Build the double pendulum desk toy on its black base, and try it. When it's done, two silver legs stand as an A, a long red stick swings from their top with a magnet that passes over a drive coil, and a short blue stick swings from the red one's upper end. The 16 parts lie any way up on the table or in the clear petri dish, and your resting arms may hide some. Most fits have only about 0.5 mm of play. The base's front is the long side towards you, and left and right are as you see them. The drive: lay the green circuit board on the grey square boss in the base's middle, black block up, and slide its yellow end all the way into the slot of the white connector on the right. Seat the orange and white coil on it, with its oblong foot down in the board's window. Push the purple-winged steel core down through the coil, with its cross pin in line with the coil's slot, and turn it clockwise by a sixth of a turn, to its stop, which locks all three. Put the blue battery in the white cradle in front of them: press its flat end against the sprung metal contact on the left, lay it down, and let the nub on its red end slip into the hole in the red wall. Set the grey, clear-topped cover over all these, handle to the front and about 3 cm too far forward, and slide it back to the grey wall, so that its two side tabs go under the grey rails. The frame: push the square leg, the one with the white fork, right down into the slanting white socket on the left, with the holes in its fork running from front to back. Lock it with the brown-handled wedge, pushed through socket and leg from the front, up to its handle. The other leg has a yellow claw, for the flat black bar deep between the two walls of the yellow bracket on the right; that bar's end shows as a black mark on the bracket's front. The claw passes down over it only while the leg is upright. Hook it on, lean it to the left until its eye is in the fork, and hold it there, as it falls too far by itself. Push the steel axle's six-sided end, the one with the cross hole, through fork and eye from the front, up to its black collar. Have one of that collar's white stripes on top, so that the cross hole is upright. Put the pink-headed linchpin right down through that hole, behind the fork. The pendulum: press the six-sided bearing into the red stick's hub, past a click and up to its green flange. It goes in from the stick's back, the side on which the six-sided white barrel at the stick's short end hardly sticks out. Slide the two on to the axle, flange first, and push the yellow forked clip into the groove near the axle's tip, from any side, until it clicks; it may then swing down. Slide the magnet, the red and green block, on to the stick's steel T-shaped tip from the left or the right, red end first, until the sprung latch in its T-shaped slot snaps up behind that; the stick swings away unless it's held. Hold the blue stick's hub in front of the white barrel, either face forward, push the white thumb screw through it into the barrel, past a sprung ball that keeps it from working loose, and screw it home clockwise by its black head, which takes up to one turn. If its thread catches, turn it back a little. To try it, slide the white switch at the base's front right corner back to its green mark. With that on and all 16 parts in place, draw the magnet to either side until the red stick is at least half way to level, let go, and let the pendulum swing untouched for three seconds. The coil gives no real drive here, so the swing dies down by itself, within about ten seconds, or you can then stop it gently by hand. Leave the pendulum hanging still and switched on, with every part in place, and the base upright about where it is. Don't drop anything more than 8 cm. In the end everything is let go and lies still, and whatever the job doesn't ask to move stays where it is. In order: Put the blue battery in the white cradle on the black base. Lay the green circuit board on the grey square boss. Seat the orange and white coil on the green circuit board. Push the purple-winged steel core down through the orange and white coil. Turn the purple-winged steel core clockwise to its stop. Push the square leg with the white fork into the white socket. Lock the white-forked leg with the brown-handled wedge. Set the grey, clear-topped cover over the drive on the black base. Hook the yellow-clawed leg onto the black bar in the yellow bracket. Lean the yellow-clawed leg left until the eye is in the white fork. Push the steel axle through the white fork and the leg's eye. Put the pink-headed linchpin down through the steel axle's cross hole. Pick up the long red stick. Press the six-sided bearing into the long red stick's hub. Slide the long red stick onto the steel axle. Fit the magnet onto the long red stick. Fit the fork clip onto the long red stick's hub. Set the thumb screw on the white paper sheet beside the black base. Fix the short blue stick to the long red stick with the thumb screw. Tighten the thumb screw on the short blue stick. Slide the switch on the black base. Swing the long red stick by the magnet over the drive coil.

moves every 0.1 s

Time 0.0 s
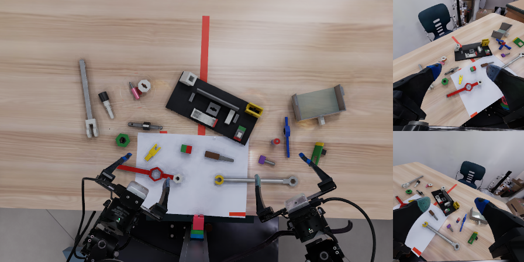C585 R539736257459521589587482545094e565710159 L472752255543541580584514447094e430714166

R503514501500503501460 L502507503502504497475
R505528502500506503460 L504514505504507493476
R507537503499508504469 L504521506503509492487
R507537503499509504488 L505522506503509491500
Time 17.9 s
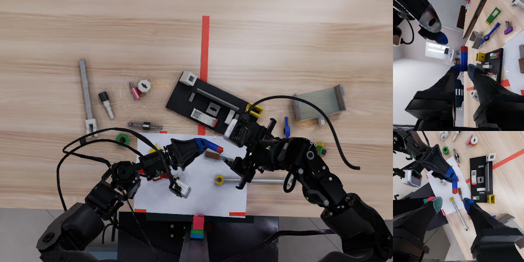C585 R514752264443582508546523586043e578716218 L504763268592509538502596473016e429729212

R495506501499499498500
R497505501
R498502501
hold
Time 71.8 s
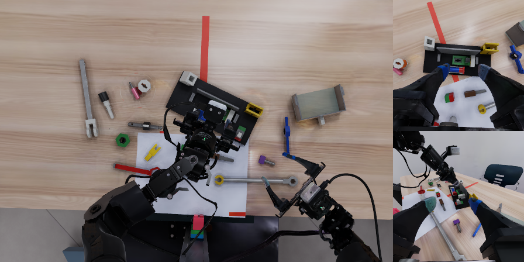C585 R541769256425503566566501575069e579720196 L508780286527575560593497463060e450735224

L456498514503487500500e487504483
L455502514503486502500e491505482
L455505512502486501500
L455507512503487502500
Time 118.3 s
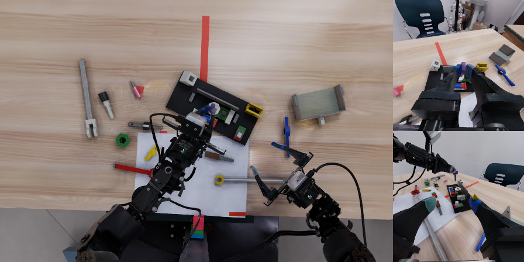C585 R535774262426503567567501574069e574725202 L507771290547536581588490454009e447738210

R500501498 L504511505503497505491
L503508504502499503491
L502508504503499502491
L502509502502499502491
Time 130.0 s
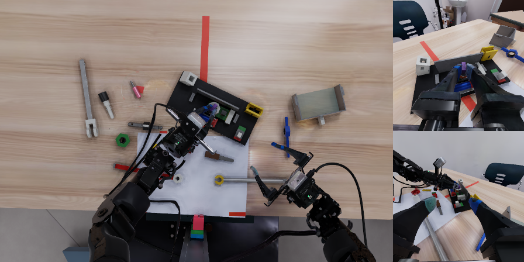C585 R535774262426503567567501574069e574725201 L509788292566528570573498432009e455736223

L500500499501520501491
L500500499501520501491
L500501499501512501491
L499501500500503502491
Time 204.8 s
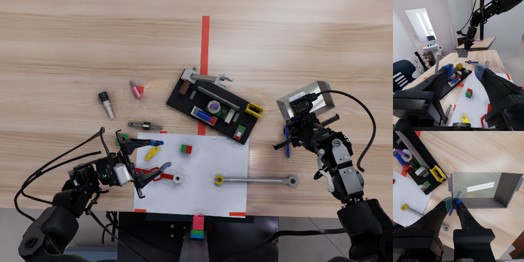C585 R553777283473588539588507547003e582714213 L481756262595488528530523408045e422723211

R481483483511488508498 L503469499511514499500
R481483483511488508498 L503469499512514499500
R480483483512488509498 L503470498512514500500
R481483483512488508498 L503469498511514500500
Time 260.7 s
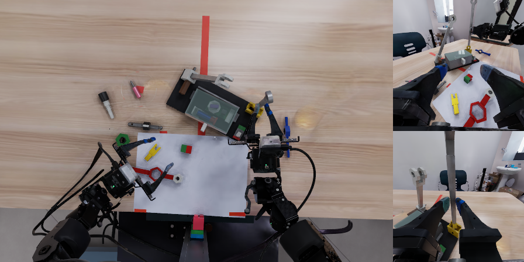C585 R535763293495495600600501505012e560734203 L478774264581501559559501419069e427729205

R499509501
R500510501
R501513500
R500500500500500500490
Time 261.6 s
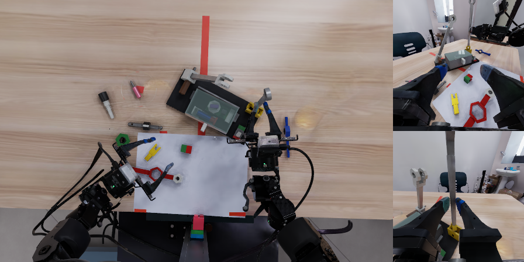C585 R534763294495493600600501505012e559735204 L478774264581501559559501419069e427729205

R502494499
R502493499498501500490
R502496499497501500490
R500497500
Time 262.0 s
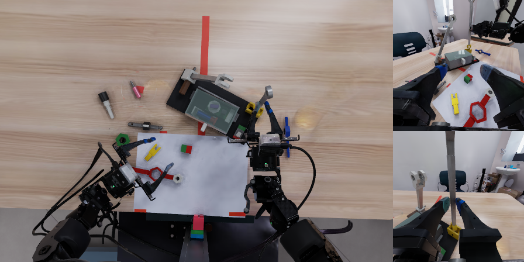C585 R535761294495496600600501505012e561734203 L478774264581501559559501419069e427729205

hold
hold
hold
R500500499501499500490
R499501498503499501490
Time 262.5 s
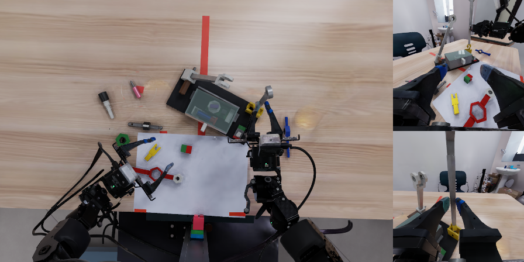C585 R535761294495495600600501505012e561734203 L478774264581501559559501419069e427729205

R498502498504498501490
R497503499504498500490
hold
hold
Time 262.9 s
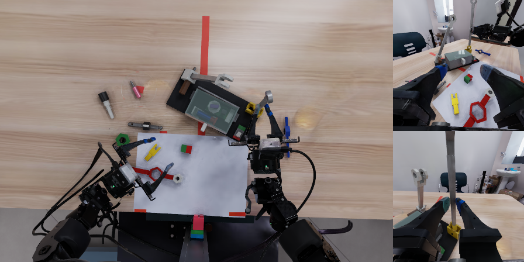C585 R535763292494492599600501506012e560734203 L478774264581501559559501419069e427729205

R499498501
R499498501
R499498501
R499498501
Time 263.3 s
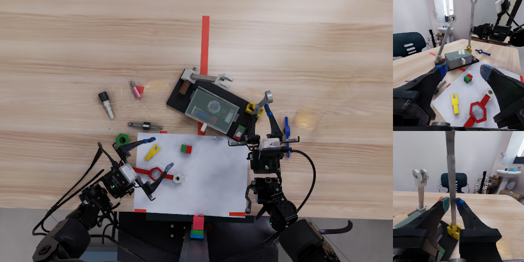C585 R535762292493491599600501507012e560734203 L478774264581501559559501419069e427729205

hold
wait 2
R499498500
R499495500502500500490
R500496500
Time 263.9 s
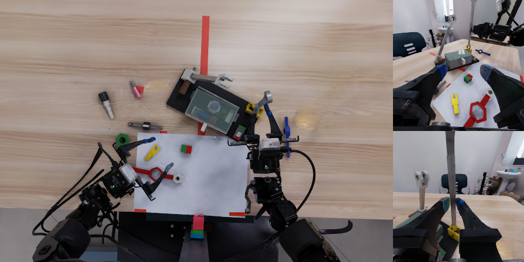C585 R534762293493490599600501507012e560734203 L478774264581501559559501419069e427729205

hold
hold
hold
R500503500499499501490
R500506501498499501490
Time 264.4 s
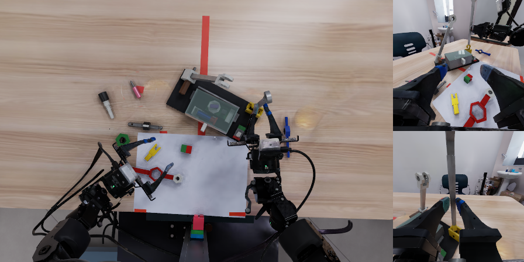C585 R534761293492490599600501508012e559734203 L478774264581501559559501419069e427729205

R501505501
R501503500
hold
hold
R501504500499501500490
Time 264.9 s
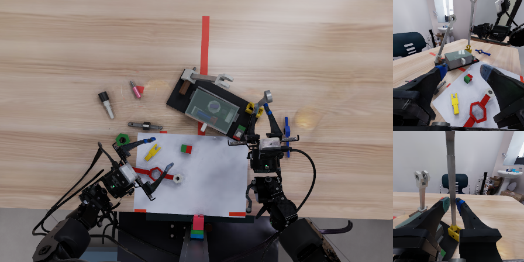C585 R534762293492490599600501508012e559734203 L478774264581501559559501419069e427729205

R501507500
R501507501500502500490
R501507501
R501510500
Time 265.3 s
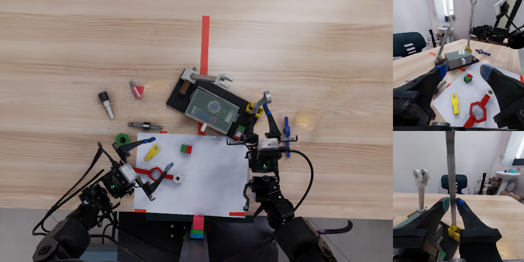C585 R534763293494488599600501507012e557735204 L478774264581501559559501419069e427729205

R502511500
R502514500496501500490
R502517499495501500490
R500500500500500500490
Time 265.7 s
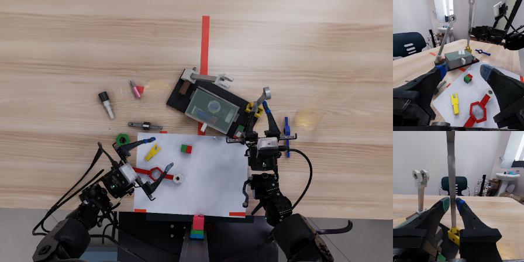C585 R534763294494485599600502507012e556736206 L478774264581501559559501419069e427729205

R500500500
R500503499
R501503499
R501503498
R502500497498501500490
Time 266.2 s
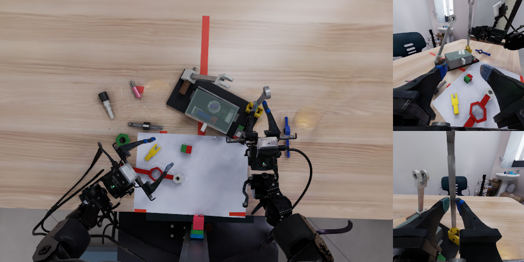C585 R534763294494485599600502507012e556736206 L478774264581501559559501419069e427729205

R503496497497501499490
R503496496496501499490
R503497497496501500490
R501498498
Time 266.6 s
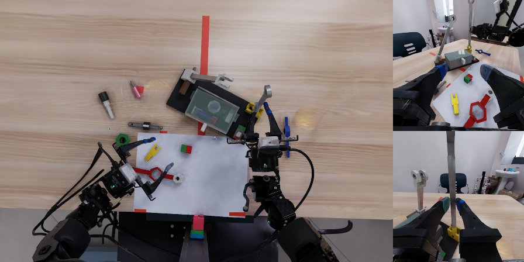C585 R535762293495491599600501505012e559735204 L478774264581501559559501419069e427729205

R501499498
hold
hold
hold
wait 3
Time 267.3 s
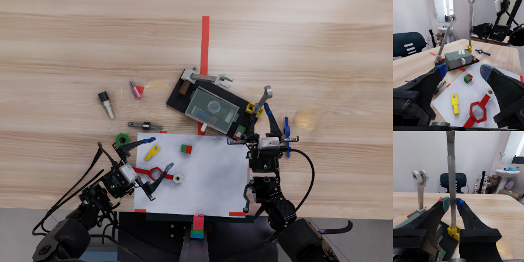C585 R535762293495492600600501505012e560734203 L478774264581501559559501419069e427728205

R499487499501498500490 L510488503498503502476
R497474497501496500490 L519477506497505505476
R494477494502492500490 L525467507499506504486
R490488491503488501490 L526468505498507504500
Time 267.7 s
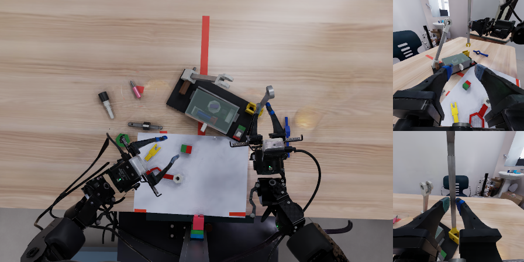C585 R534755292488490599599501512012e565732201 L485767266584510553553502415045e422724205

R490497489502487500490 L526469505498507504500
R493498493501492500490 L516479504500504502500
R494497493501493500490 L516478505500504502500
R491496491502489501490 L519478506497505506500
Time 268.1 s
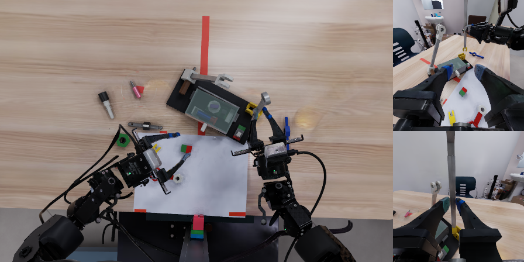C585 R532754289477488597597501523012e568730200 L491761267586517548549501413045e420722206

R491497489502487500490 L524466508499507504500
R494499493501492500490 L516476505500505502500
R495498493502493500490 L515479505500504503500
R492497491502490501490 L519478506498505505500
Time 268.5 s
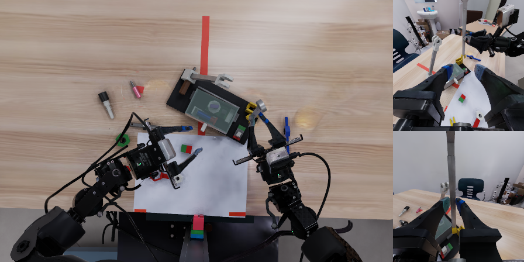C585 R529752285463485592593501538012e571728200 L499751271588525541542501409045e420721211

R492497490502488500490 L525467507499507504500
R495498494502492500490 L518477504500505502500
R496499495501494500490 L518479504501504501500
R495497496501494500490 L520482505498504503500
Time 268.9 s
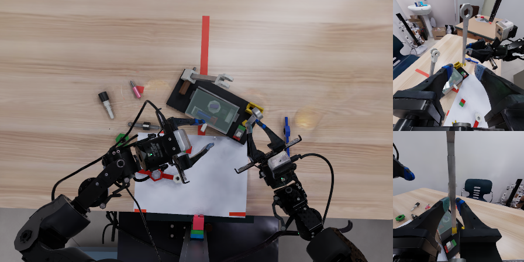C585 R527753282453485587588501548012e573726200 L506742273588531535537501407045e422721217

R496496496502494500490 L522476505500505502500
R496496497502495500490 L518481503500505502500
R497498499501496500490 L512489501499503501500
R498498500 L511495501
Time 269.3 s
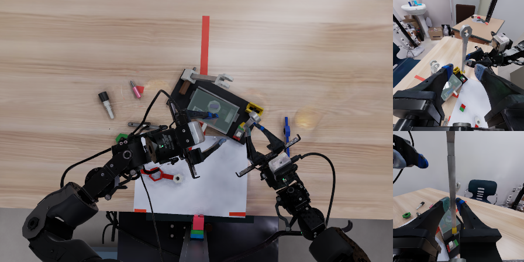C585 R526752280448484584585501553012e574726201 L511736275589533531532501405045e425721223

R499498501 L512499501500501501500
L513499502
L510500503
L509501502499501500500
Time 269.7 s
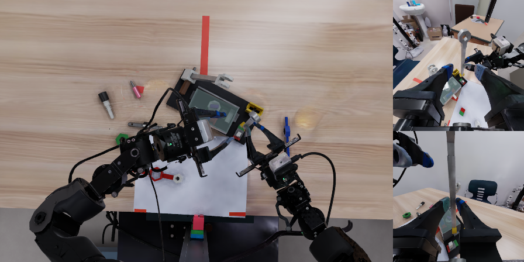C585 R526752280448483584585501553012e574725201 L515736276589534530531501405045e428723225

L509501502
L509500502
L507500500
L504500500
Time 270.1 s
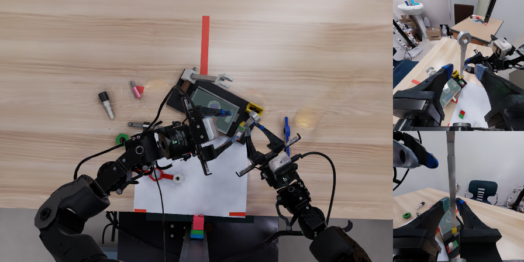C585 R525751280447483583585501553012e574725201 L518736276590534529531500405045e430723227

L502500500
L502500500
L502500499
L502500499
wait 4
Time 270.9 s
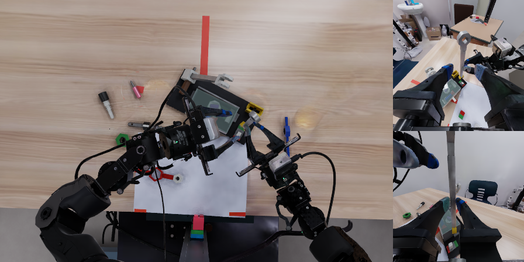C585 R525751280447483583584501554012e574725201 L518736276590534529531500405045e431724228

L507504503500504500476
L513508505499508500476
L509506505499505500487
L507504505499503500500
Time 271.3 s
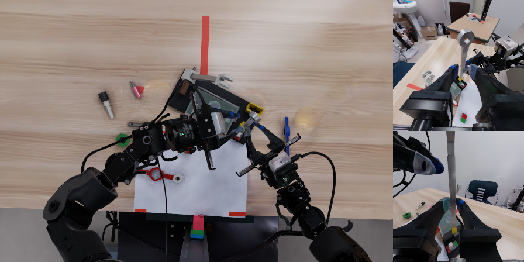C585 R525751280447483583584501554012e574725201 L521738278591535523525499403022e434724231

L508504504499503499500
L509504503499503499500
L506504502e502494509
L506502502e501493509
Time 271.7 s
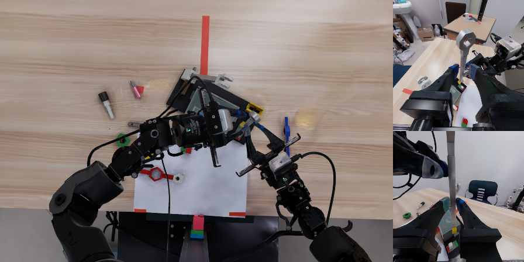C585 R525751280447483583584501554012e574725201 L525740278592534519520498402022e437723234

L505502503
L505503503
L507502502
L505501501
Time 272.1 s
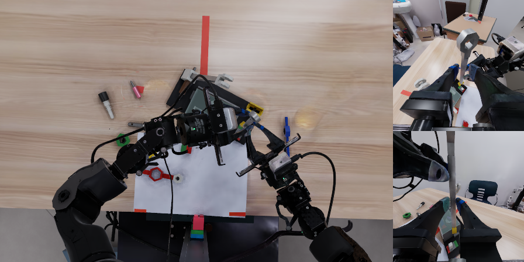C585 R525751280447483583584501554012e574725201 L527741279592535519521498402022e438723235

L502500501500500500478
L501500501500500500478e498496503
L500500501500500499487
L499500501500500499487
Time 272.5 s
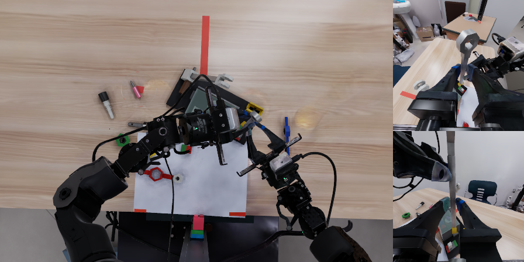C585 R526752281448483584585501553012e574725201 L528741279592535518520498402013e439722236

L499499501500500500487
L498499501
L499499501
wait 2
R500501500500500500514
R500501500500500500508
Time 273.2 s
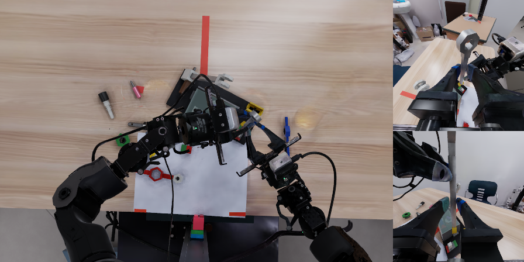C585 R526752280447483583584500554017e574725201 L528741279592535518520498402013e439722236

R501500500500500500505
hold
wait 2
R506502492
R510503485
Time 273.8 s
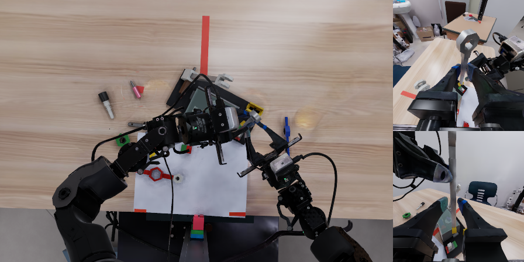C585 R527751279447482583584500554020e574725201 L528741279592535518520498402013e439722236

R509505486
R507504488
R506502489
R506504489
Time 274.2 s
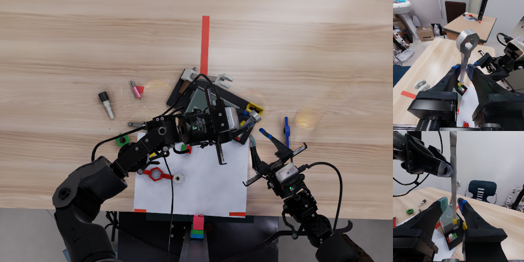C585 R529752275447483583584500554020e576723198 L528741279592535518520498402013e438722236

R505503491 Le497494503
R505503492 Le496494504
R505502493
R504502495
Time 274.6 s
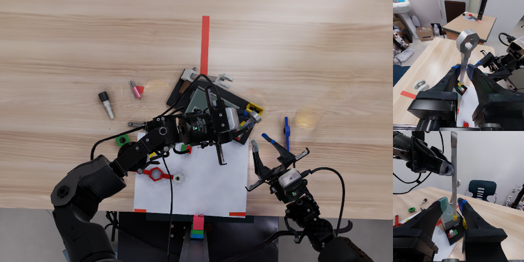C585 R531753272447483583584500554020e577723197 L528741279592535518520498402013e438721237

R503501497 L500499500501497499490
R502501498 L501498500501494500490
R502501499 L502497497501493500490
L503498496501494500490
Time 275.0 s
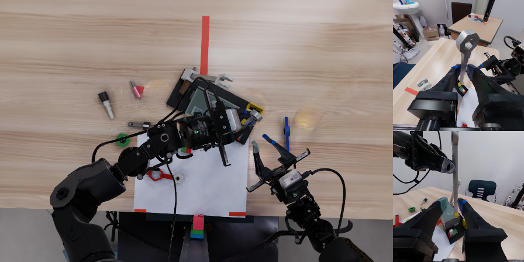C585 R531753272447483583584500554020e577722197 L528740280590534527529500404013e437721236

L501499496501497501490
L500500498
hold
hold
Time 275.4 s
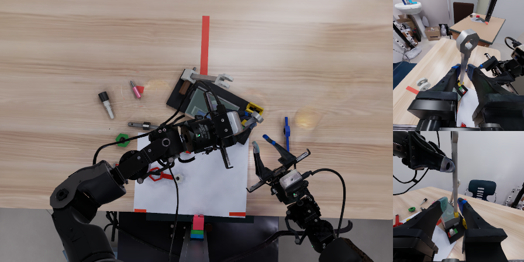C585 R531753271447483583584500554020e577722196 L529740279589535528530501405013e437722236

hold
R500500496498504499524
R499500493496507498524
R497500489494510497513
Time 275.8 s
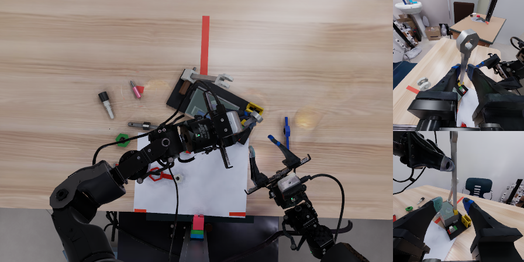C585 R532754270453487588588499547043e578721194 L528740280589535529530501405013e437722235

R498499488493512497500
R496499487492512498500
R496499489492512498500
R495499498496507499500
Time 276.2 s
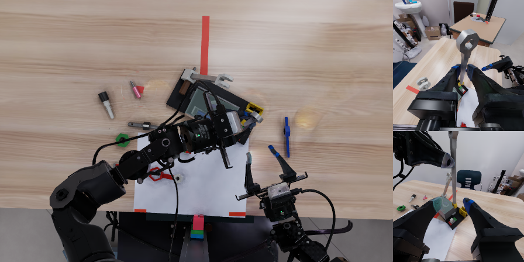C585 R532754266468498595595499532044e579719189 L528740279589535529530501405013e437722235

R495498506
R496499509
R497498509
R497499509
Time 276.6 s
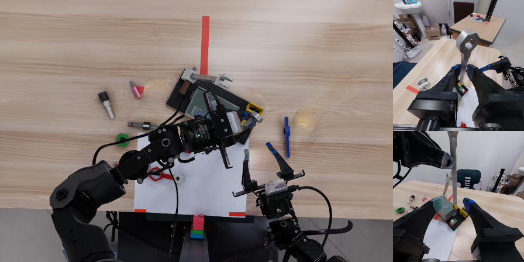C585 R531754268470500595595500530044e578721189 L528740279589535529530501405013e437722235

R497499509500500500500
R496499507
R497499504
R498499503
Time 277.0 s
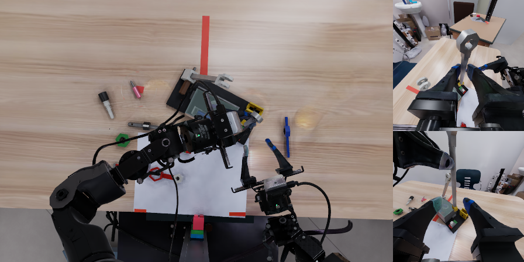C585 R530754270470500596596500530044e577721190 L528740279589535529530501405013e437722235

R498499502
R498499502
R498498502
R498498502
hold
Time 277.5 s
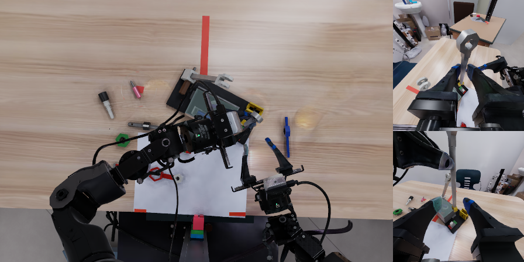C585 R530754270470500595595500530044e577722190 L528740279589535529530501405013e437722235

hold
hold
hold
R498499509500500500478
R496499516501500501478
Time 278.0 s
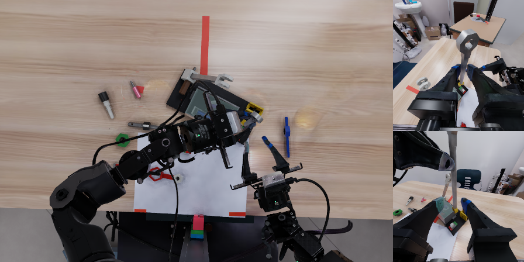C585 R529753272470499595595500530029e576722191 L528740279589535529530501405013e437722235

R497497514502500501488
R498500511
R498500510
R498499510
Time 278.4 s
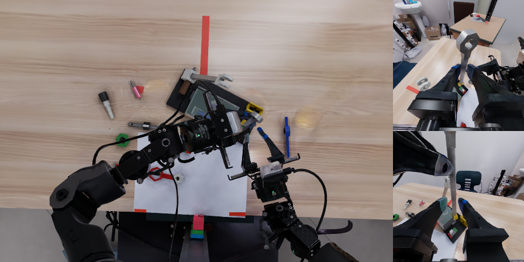C585 R528753277470498595595501530022e575724194 L528740279589535529530501405013e437722235

R499500507
R499501506
R499501506
R498500507
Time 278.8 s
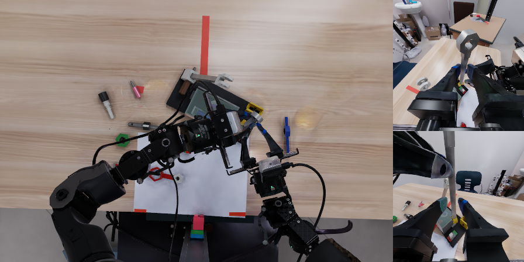C585 R527753280470498595595501530022e574725196 L528740279589535529530501405013e437722235

R498500507
R499500504500500500477
R501501501500500500477
R501501500500500500488
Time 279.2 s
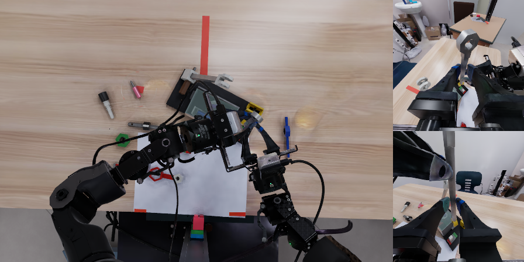C585 R526753281470498595595501530012e573726197 L528740279589535529530501405013e437722235

R501501500500500500488
R501501500500500500488
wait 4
L500500500500500499514
L500500500500500499508
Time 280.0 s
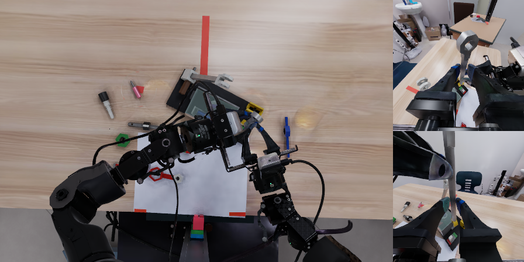C585 R527753281470498595595500530012e573726197 L529740279589534529530501405018e437722235

L500500500500500500505
hold
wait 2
L488497497
L477492493
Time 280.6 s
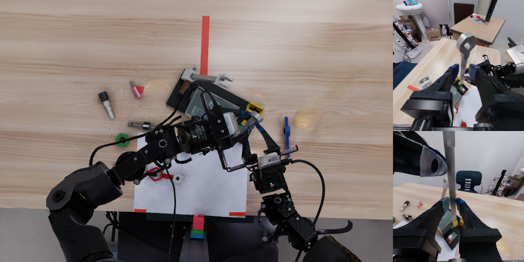C585 R527753281470499595595500530012e573726197 L527739279589534529530501405021e436721235

L470497491500498499540
L469504488501497497540
L474508489501498497535
R503503505500497500490 L477514491501497496516
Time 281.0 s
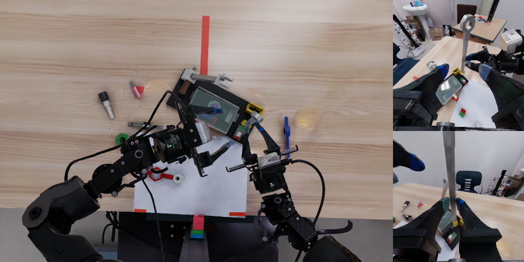C585 R527753281470498595595500530012e573726197 L515740276589532533534501406064e425719227

R506505510499494500490 L478519491502496494506
R510505514500494499490 L475526490501495495500
R512506517500492498490 L474528491501494495500
R514507520500490499490 L473528491501494495500
